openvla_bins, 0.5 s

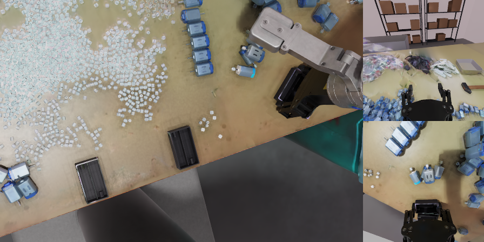R 177 -51 760, -25 -4 97, 52 -85 10, 58. L -319 -203 345, -22 -97 12, 94 -18 30, 70. Camera 694, 30 8 -95

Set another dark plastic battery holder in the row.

135 129 106 128 128 128 180 128 128 128 128 128 128 255
